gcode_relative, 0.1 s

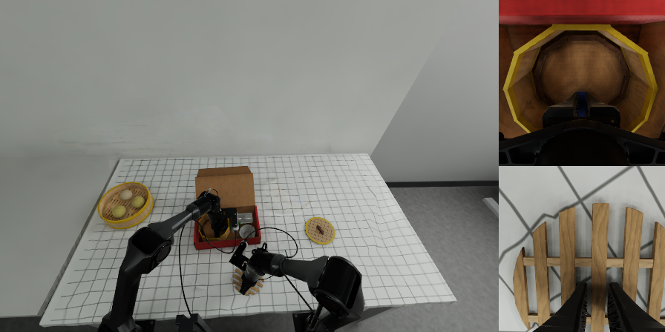R 163 -88 13, 8 12 -99, 85 -53 0, 14. L 371 30 16, 2 -10 -99, 100 6 1, 9. Camera -94 -61 910, 68 -4 -73, -4 -100 2

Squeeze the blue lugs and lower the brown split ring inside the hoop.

T1 G91 G1 X0.0 Y0.0 Z0.0 A0.0 B0.0 C0.0 S13.6
T2 G91 G1 X0.0 Y-0.1 Z1.3 A0.0 B0.0 C0.0 S0.0
